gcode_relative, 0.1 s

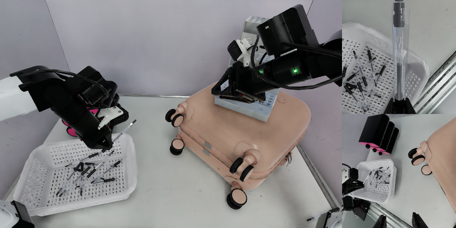R 243 -108 399, 45 61 -66, 32 -79 -52, 27. L 199 193 236, 17 -29 -94, -72 -69 9, 8. Camera -176 8 685, 76 1 -65, 3 -100 2

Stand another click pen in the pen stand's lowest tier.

T1 G91 G1 X-6.0 Y11.3 Z-1.6 A0.5 B1.2 C0.4 S28.2
T2 G91 G1 X-1.0 Y-21.6 Z13.3 A-4.5 B-1.3 C-2.7 S0.0
